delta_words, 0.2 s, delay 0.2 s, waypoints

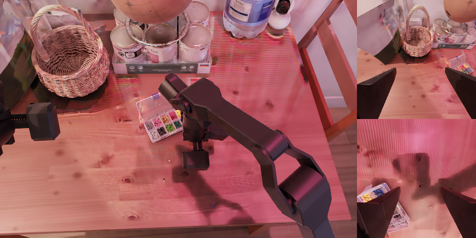R 37 748 324, 0 100 1, 4 1 -100, 71. L -303 496 285, -5 65 76, 100 1 6, 86. Camera 788, 0 88 47, 100 0 0

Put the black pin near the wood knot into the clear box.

R left 4 down 8 near 2 tipaway 0 close 47 L right 0 tipaway 0
